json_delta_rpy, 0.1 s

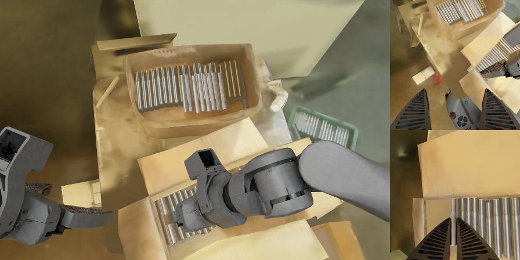R 419 10 775, -5 48 -88, 20 -86 -48, 10. L 450 160 936, 11 -24 -96, -46 -87 17, 119. Base. Camera 375 -14 1508, 31 -6 -95, -10 -99 3

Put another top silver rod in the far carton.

{"right": {"position": {"x": -3.0, "y": -1.8, "z": 1.0}, "rotation": {"roll": -0.1, "pitch": 0.0, "yaw": 0.1}, "grip": 0.03}}
